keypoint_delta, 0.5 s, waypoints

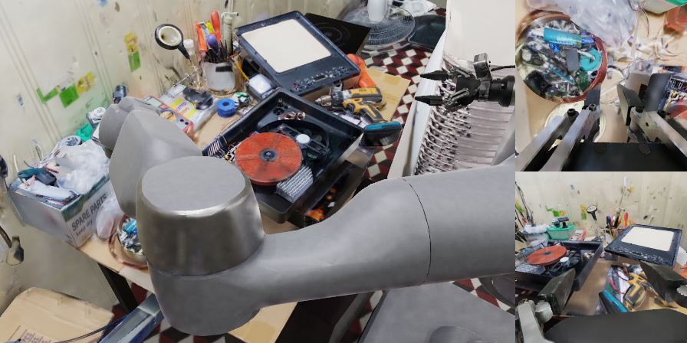R 386 611 819, -90 22 37, 37 -4 93, 88. L -193 706 573, -3 93 36, 40 -32 86, 22. Camera 833, 0 74 67, 100 0 0

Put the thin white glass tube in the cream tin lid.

R500500500500500500500500500 L618474621503520449487501465
